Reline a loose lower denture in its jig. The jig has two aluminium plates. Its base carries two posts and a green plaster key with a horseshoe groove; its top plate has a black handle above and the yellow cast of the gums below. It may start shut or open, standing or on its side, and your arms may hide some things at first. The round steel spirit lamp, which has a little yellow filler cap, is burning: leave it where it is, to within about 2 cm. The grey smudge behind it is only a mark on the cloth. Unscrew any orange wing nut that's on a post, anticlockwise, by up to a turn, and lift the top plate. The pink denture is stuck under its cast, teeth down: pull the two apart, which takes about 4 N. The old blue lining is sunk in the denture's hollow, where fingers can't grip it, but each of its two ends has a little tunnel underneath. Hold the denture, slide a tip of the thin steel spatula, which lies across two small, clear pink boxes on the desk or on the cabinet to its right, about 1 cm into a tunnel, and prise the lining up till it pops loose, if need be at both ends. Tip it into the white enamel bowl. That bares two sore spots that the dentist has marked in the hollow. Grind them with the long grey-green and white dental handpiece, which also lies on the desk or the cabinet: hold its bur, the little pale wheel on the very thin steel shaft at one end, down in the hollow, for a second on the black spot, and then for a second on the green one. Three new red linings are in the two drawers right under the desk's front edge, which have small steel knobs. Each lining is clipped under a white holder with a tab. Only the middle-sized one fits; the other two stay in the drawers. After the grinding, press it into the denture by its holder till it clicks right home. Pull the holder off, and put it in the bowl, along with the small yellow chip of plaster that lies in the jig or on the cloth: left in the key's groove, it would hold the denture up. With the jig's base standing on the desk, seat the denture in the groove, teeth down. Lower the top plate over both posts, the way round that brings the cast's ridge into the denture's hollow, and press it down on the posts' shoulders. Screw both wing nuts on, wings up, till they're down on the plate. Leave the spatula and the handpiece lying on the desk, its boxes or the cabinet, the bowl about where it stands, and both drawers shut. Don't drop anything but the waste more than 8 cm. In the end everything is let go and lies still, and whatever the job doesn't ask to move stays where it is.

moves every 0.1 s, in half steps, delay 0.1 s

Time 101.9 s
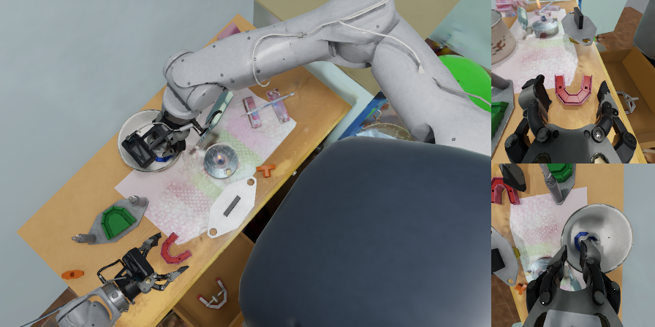C579 R447725300464583457432508572023e548648337 L454743246572531562566498425089e440659167

R559500454496492502505e550518514 L500500494476502529500
R559502457496494502505e550520511 L500496497477502528500
R556500454493494505505 L501494501480502528500e488454481
R555498455496492504500 L500492503480502528500e487456488
R556500457497492503500 L501494499477502528500
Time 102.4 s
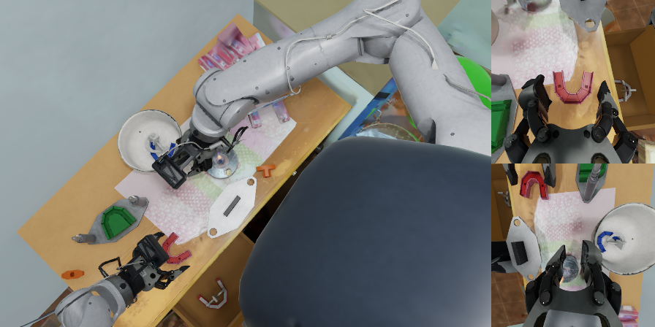C579 R460725289465581452427508568029e559650340 L453744246561560552566499425089e438650160

R559500454494492503500 L503494500477502528500
R559500454494494503500 L504494501478502526500
R558502455496494502500 L503494503480502528500
R554502457496494502500e538516500 L501494501481502526500
R545502466496494502500e534516499 L506494503482502522500
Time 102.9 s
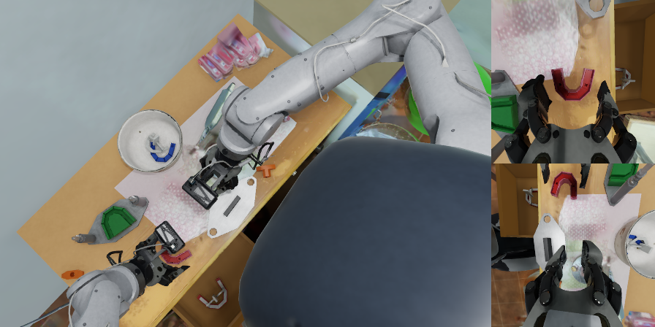C579 R474725277466578447422508562029e568651341 L453744245542583537566500425089e436644160

R536500473 L503496503485502516500
R518498487 L506498503493502507500
R517498488499498501505 L501498501496502507500
R518500487499498501505 L501500499492502509500e495488517
R519502485 L503498503492502509500e495488520
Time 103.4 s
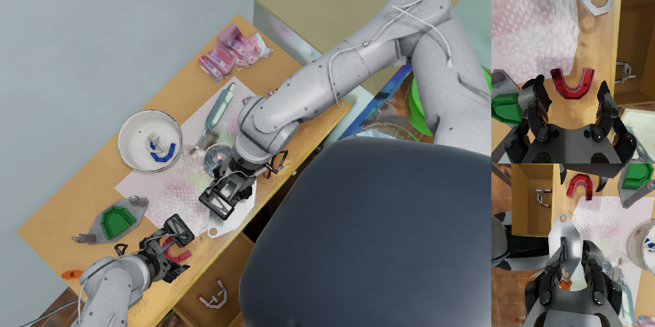C579 R481724272467576445420508559032e573653341 L453744245532591527565500424089e435642163

R515502490500498500500 L501498501495502509500
R514502491 L503498500496500507500
R511500491499498501500 L503500500496500504500
R511500491 L503500500496500504500
R512502492 L500500500496500504500
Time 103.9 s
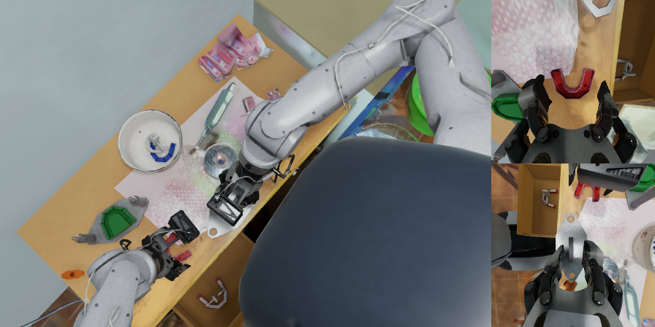C579 R484724269467576443419508558034e575653341 L453744245526594523565500424089e434640167

R508502494
R504502498 L501498501488502513500
L500498497478502526500
L507496504477504528500
L504498501477502528500
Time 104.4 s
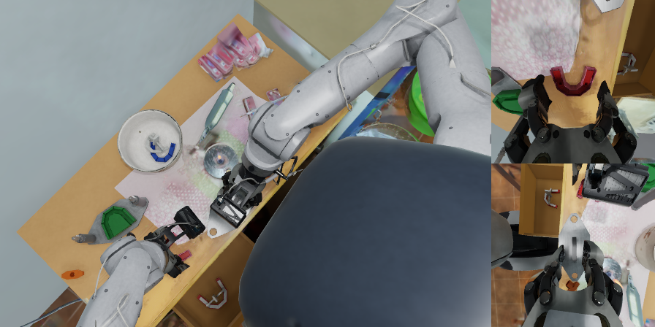C579 R485725268467575443419508558034e575653341 L452744245510599509565500424089e433640173

L506498503486502515500
L506498503
hold
hold
hold
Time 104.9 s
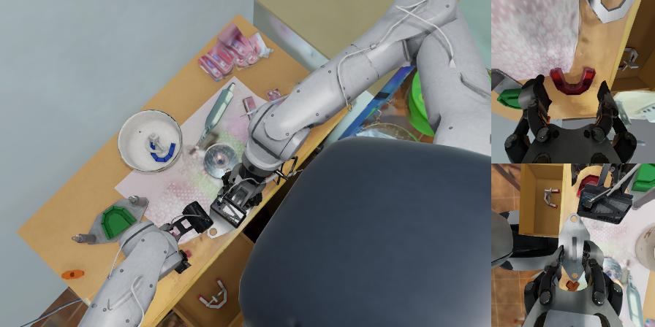C579 R485725268467575443419508558034e575654341 L453744245504600503564499423089e433640180

hold
R500528503 L499510501
R500556506 L500522503
R503556503 L501518501500500500460
R503538497 L501508499500500500460
R501518496497498500467 L500502500500500500460
R501506496497498500467 L503502500500500500460
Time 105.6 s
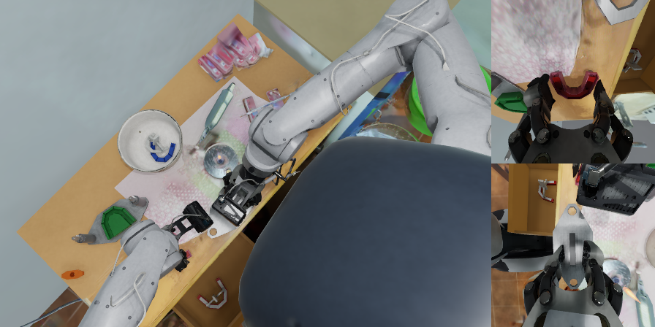C579 R485734269467575443419508558027e575657340 L453746246504600503564500423075e433641181

R500500497500498500480 L503502500500500500460
R499500499500498500491 L501502499500500500460
R499500499500500500491 L501500499
R500500500500500500491
R500474500 L499474501500502500490
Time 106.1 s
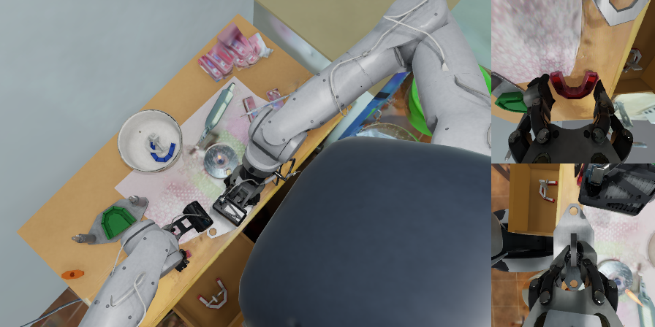C579 R485735269467575443419508558011e575657340 L453746246504600503564500423075e433640181

R500450500 L493446505500506500490
R494456500 L470434518503518500490
R492480503 L451440526503528500490
R496494502 L454460523503520503490
R496494502 L453460524503520503490
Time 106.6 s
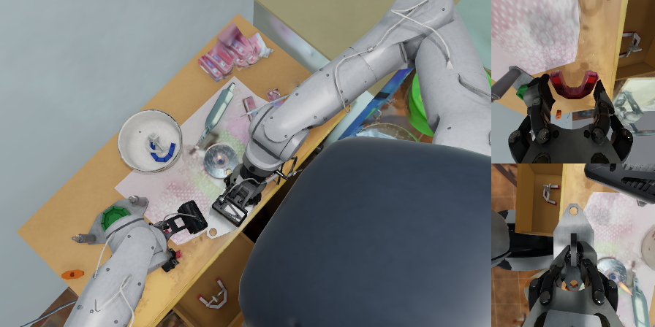C579 R486729268468575443419509557011e575655341 L448736248505600502552499415075e432635180

R496494502 L451454523501528501490
R496494502 L454458526503522503490
R497496500 L456460524501522501490
L449456526501528501490
L458464524503518503490e503438530
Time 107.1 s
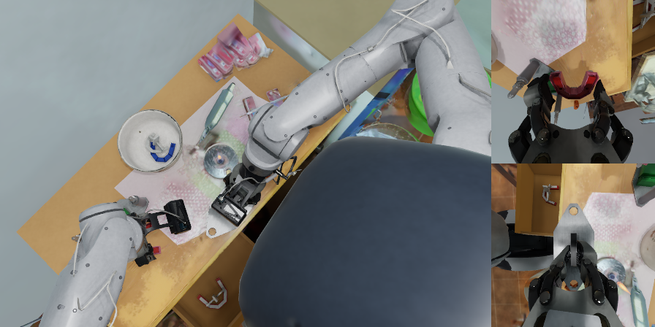C579 R485729269467575443419508558011e575655341 L439727252506600501531499405075e432629181

L457468517500518506490e510420542
L453466519500526503490
L432458524499532504490
L429462527499532504490e519452545
L446474520499522504490
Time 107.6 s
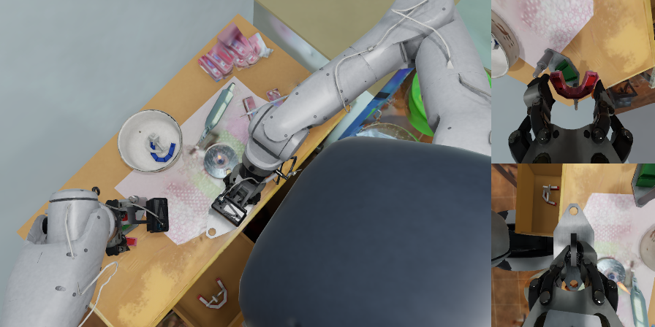C579 R485729268467575443419508558011e575655341 L429719258507600500507500400075e435614191

L446486520500522503490
L440494526501528501490
L455494516500562503490e526470551
L483496503500596503490e527462541
L490494490496608504490
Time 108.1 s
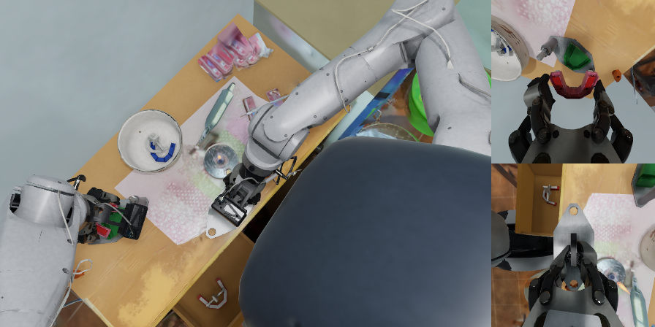C579 R485729268467575443419508558011e575655341 L419717263506600500465502406075e439609201

L493494493497606503490
L493522496499560504490
L494548497499512504490
L500560497
L500550500
